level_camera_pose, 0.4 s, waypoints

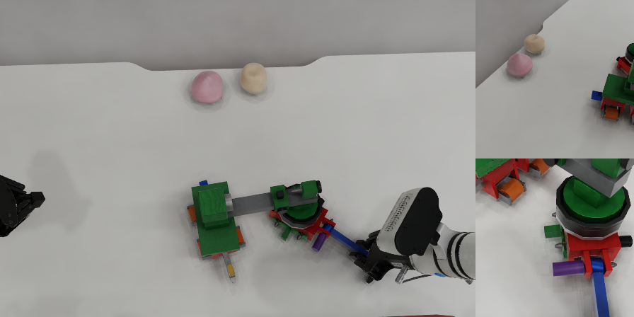R 204 776 216, -42 87 27, 54 0 84, 18. L -274 606 239, 57 74 35, 52 0 -85, 0. Camera 796, 0 90 45, 100 0 0
R551694304458587527554500584018 L432652310557574535552500415000

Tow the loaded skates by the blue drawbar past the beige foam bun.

R551693304458587527554500584016
